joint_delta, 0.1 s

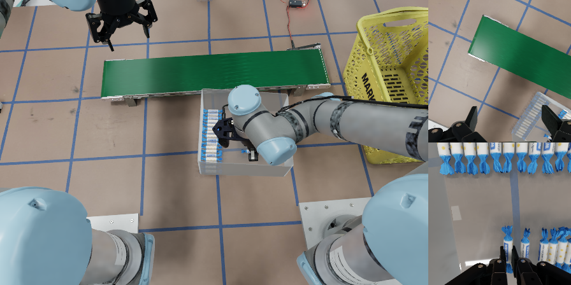R joints 116 -82 133 -133 -99 -58, 296 -127 20, -5 -20 -98, 99 -10 -3, 12. L joints -96 -90 -89 -91 93 -32, 477 199 342, -1 5 -100, 43 -90 -5, 89. Camera -38 20 897, 39 -2 -92, -6 -100 -1

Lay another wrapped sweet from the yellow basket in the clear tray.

R489512488498499488489 L500500500500500500501
